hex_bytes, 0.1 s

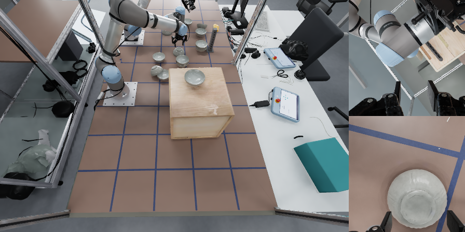R 58 913 1268, 0 100 0, 96 0 28, 74. L 137 652 1433, -19 -3 -98, 60 79 -14, 40. Camera 997, 1 88 48, 100 -2 0

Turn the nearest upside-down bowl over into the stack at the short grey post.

8007FD83D8008008002808008008008008008008CE
